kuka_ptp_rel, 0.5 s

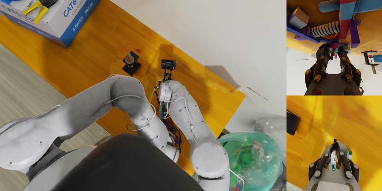R joints -6 -102 -36 -46 28 22 25, 511 127 62, 40 29 -87, 55 -84 -2, 7. L joints 5 -103 41 -85 58 -41 -64, 324 -26 44, 47 14 -87, -28 96 1, 24. Camera 182 20 1039, 19 16 -97, 63 -78 0

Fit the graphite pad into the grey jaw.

R: PTP_REL {A1 -1.91, A2 0.77, A3 2.52, A4 0.25, A5 -3.57, A6 0.44, A7 0.66}
R: GRIP(0.0)
L: GRIP(11.6)
